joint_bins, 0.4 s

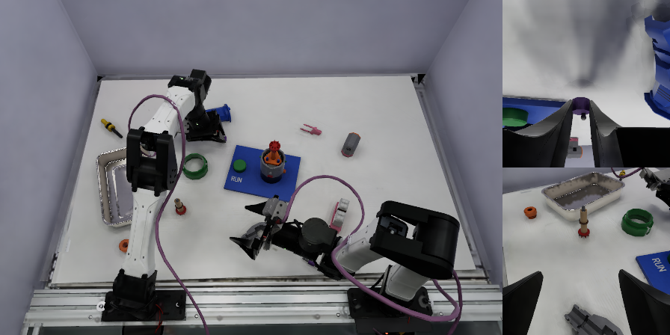R joints 65 96 19 77 0 -1, 171 60 122, 42 91 -1, 91 -42 1, 85. L joints -13 145 131 -71 9 -105, 489 131 30, 3 -18 -98, 100 3 2, 19. Camera -155 47 969, 50 -1 -87, -1 -100 1

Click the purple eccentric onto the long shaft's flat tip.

128 102 121 111 128 129 255 131 82 67 141 124 158 0
